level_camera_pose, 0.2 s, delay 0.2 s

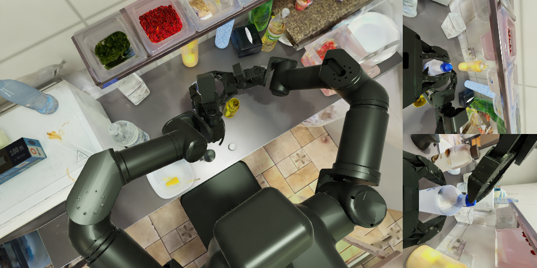R -14 844 310, -93 31 -17, -18 0 98, 86. L 0 743 308, -14 64 76, 98 0 19, 32. Camera 1006, 0 99 16, 100 0 0
R497711328407531483482500598086 L500686327486564576598500519032

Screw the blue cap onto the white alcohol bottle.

R497711327407531483482500598071 L500689327486564575598500519020
